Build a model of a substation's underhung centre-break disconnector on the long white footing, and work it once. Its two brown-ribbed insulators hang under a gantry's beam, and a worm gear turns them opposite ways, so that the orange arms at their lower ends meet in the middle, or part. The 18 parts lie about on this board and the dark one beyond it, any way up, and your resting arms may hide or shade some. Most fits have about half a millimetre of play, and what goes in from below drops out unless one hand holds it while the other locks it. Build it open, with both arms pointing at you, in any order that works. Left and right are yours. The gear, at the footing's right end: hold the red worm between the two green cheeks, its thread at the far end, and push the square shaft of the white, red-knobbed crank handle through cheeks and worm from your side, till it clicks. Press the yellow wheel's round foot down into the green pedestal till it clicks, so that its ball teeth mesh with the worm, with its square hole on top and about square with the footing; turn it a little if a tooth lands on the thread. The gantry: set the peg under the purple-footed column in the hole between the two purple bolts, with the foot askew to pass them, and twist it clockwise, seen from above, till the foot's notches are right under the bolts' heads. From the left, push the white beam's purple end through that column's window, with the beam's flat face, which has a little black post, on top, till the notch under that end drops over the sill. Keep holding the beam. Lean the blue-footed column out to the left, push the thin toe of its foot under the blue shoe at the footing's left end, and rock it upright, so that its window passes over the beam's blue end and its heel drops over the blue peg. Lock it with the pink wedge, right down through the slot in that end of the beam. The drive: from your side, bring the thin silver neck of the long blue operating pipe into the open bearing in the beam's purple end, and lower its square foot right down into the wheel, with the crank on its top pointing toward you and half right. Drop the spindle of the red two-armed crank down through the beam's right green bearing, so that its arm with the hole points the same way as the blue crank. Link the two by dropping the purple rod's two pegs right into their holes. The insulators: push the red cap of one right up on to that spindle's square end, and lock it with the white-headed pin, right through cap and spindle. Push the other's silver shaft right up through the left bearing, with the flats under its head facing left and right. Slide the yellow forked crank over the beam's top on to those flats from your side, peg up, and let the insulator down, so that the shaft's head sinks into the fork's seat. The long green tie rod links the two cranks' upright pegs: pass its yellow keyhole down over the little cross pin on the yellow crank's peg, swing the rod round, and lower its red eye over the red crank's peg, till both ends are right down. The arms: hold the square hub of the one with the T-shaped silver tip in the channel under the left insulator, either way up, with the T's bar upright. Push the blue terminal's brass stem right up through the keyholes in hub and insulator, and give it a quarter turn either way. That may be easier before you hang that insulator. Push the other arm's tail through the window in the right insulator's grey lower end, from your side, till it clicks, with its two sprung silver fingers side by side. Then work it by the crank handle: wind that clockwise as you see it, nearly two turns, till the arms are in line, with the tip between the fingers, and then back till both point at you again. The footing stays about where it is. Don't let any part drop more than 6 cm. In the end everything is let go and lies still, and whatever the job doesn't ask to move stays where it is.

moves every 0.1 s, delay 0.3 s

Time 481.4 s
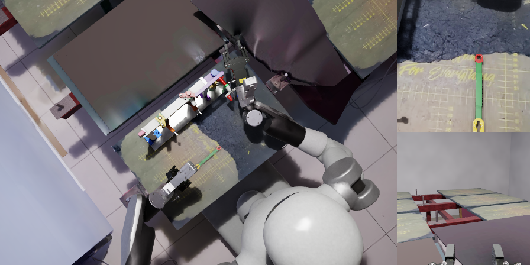C586 R531783350472480594596500528039e622807258 L488819236538585536569500427021e453730141

L500510496e500511497
L500509497500501499500
L500508497
L500507496501501500500
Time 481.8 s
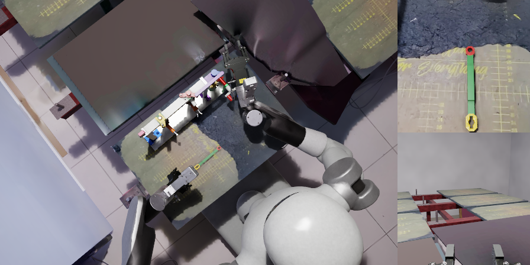C586 R531783350472480594596500528039e622807258 L488824234540585536566500425021e453733141

L501507496
L500505497
L500503499
hold
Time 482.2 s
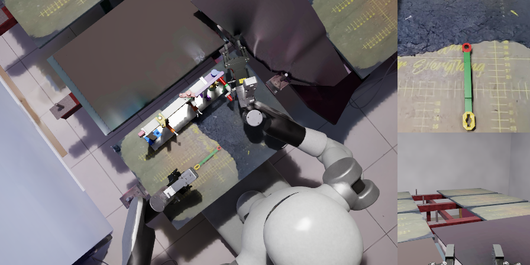C586 R531783350472480594596500528039e622807258 L488826233540584536565501424021e453734140

hold
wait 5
L512501509502501497500
L523502519505501494500
L527503522506501493500
